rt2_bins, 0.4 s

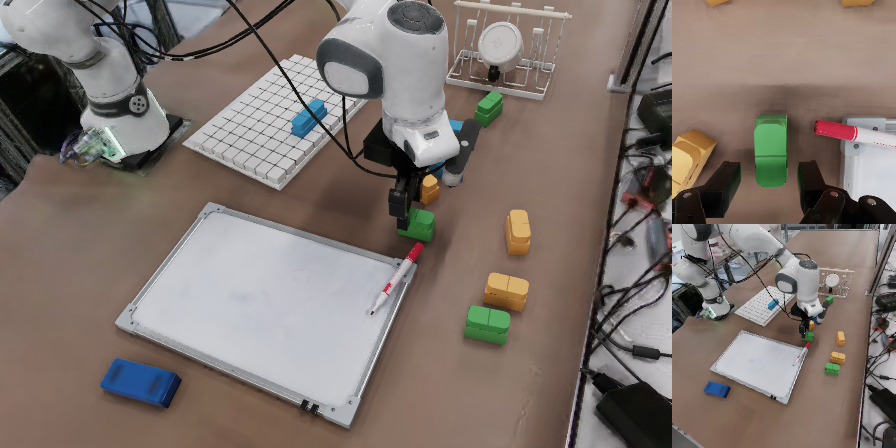R 682 -39 58, -1 0 -100, 2 -100 0, 48. Camera 878 -592 740, -35 54 -77, 90 42 -11

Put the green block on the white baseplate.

0 126 128 117 128 128 128 62
